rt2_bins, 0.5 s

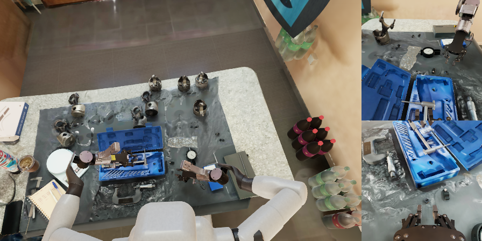R 339 -38 40, 30 76 -57, 93 -36 0, 23. L 428 190 98, 13 -81 -58, -99 -16 1, 18. Camera 43 -41 1264, 45 -3 -89, -10 -99 -2

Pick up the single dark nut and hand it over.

0 128 128 128 128 128 128 175 131 121 128 127 127 119 186
